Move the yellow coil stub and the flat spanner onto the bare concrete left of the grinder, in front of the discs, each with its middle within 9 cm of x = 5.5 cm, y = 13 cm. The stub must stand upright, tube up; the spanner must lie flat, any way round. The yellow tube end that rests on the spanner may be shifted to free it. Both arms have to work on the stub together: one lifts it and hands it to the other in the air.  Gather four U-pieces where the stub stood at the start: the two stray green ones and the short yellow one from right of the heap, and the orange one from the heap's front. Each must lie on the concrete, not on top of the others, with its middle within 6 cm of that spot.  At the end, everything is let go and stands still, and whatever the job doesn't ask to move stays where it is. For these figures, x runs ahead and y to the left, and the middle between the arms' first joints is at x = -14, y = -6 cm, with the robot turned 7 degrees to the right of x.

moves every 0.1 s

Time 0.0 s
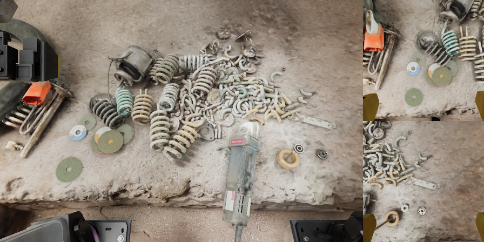C564 R608569308502587549600499498094 L429572307501590544600499500094

R499514503500492498460
R498528506499484497460
R496538509499477496470
R496537512502474495491
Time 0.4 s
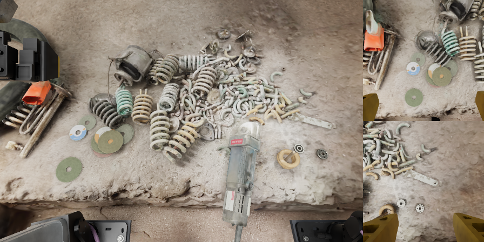C564 R607580308498590543599497510049 L429572307501590544600499500094

R495533515505471495495
R495531516506470495500
R495530517507470495500
R495532517506469495500
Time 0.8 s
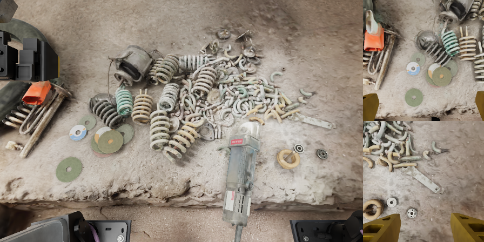C564 R607593311491590542593493536046 L429572307501590544600499500094

R494536517505469495500
R495538517504469496500
R495539516503469496500
R495539516503470496500
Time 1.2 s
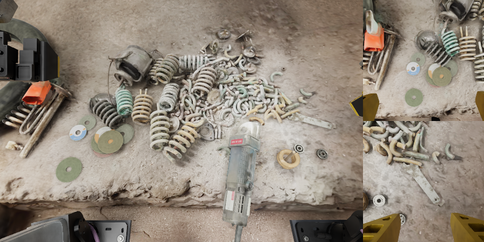C564 R606606314483591538579490560046 L429572307501590544600499500094

R494539515503470496500
R494540514503470496500
R494537513503471497500
R494532511503474497500
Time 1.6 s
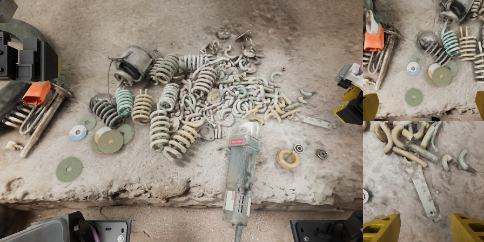C564 R605619317478592532560487579046 L429572307501590544600499500094

R494526509503477498500
R494517506502484499500
R494515504502486500500
R493514502501488501500
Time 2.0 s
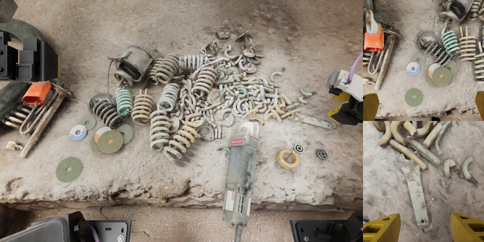C564 R606625320477592531547482586046 L429572307501590544600499500094

R492516500499488502500
R492515500498490502500
R492514499498491502500
R492512499499491502500
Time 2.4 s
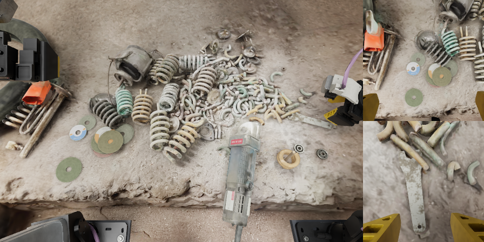C564 R606628321476593529540482590046 L429572307501590544600499500094

R492511499499491502500
R491512498498491502500
R491510497498493503500
R491507496498495503500
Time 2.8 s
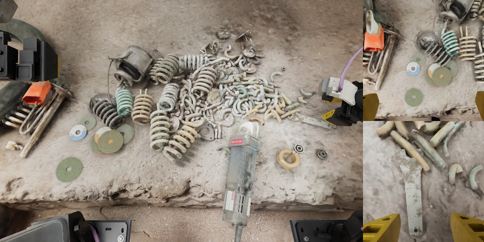C564 R606631321476593528535481592046 L429572307501590544600499500094

R492505496498497503500
R492505495498497503500
R491505495497497504500
R491504495497497504500
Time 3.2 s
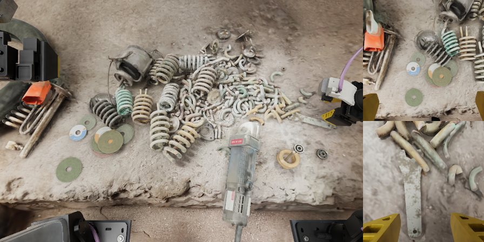C564 R605631322475593528534481592046 L429572307501590544600499500094

R492504495497498503500
R495502496498499502500
R497501497
R499501497
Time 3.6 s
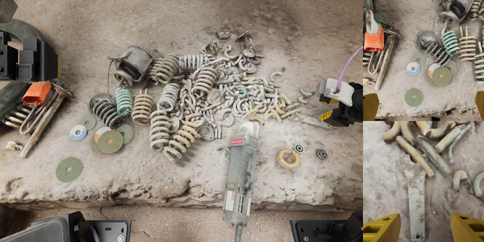C564 R604632321473592527533483593046 L429572307501590544600499500094

R499501498
hold
hold
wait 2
R501513500497500501500
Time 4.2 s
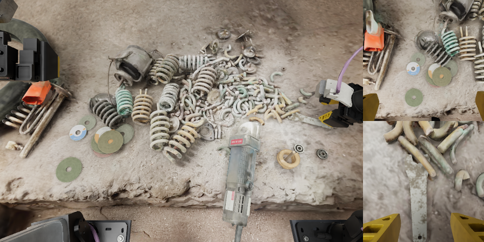C564 R604632320472592526533484593046 L429572307501590544600499500094

R501524499494500502500
R501525499494500502500
R502525500495499501500
R503519503497499501500
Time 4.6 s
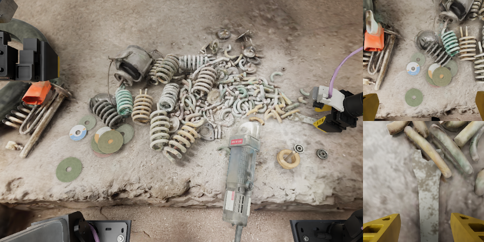C564 R603640319470594518533492594046 L429572307501590544600499500094

R503517504497499501500
R503516504497500501500
R504511506
R504508508500500500500
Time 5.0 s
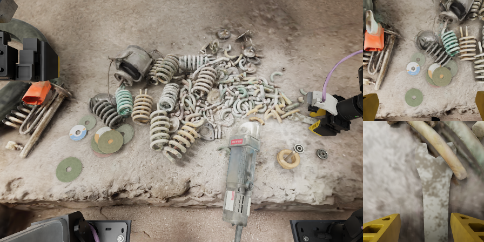C564 R603646318468594513533498595046 L429572307501590544600499500094

R504505508
R504505508500500500500
R504505508500500500500
R505508508
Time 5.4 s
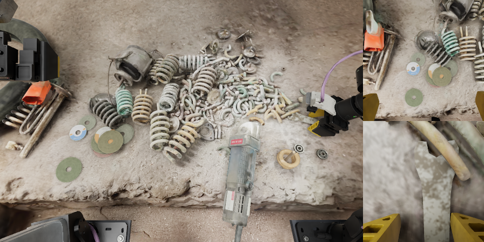C564 R603647318468594511533500595046 L429572307501590544600499500094

R504510507499500500500
R504509505
R505509504
R505509503
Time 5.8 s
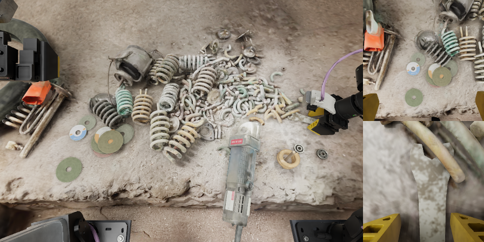C564 R603647319467594511532500595046 L429572307501590544600499500094

R505510502
R505510503
R505510502
R505509502
R505510502
R505509502
R505509502
R505510502
R505510502
R505510502
R505509502499501499460
R505510502499501499460
R505510501498500498474
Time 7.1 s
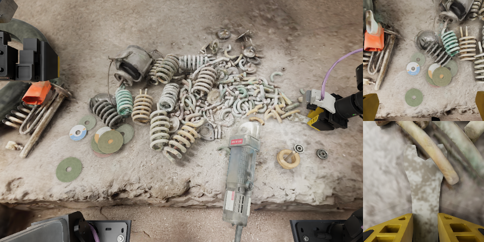C564 R603647320466593512532499595022 L429572307501590544600499500094

R505507499498500498479
R505507499498500498479
R505507499498500498479
R505507499
R505507499
R504507499
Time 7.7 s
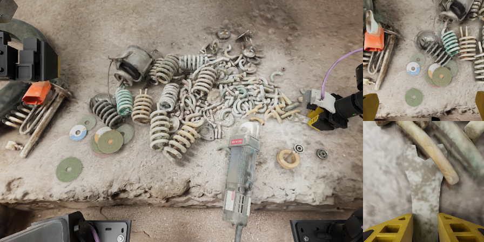C564 R603647320466593512532500595022 L429572307501590544600499500094

R504507499
R505507499
R504507499
R504507499
R504506499
R505506499
R505506499
R505507499
R504506499
R504507499
R506499498496500490490
R507492498493500483490
R509485498491500476490
R510479496490501472490
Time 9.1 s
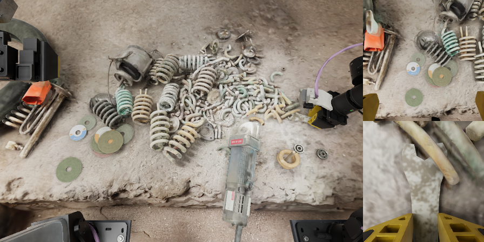C564 R603646321478597507530500595022 L429572307501590544600499500094

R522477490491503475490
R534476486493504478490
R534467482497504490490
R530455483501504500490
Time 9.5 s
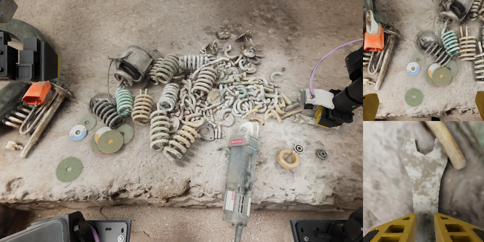C564 R609642317493600499532503595008 L429572307501590544600499500094

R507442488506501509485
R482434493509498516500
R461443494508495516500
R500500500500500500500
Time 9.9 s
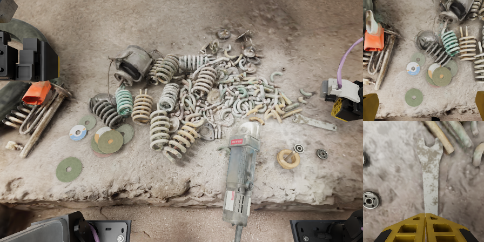C564 R608628315483598505532501595000 L429572307501590544600499500094

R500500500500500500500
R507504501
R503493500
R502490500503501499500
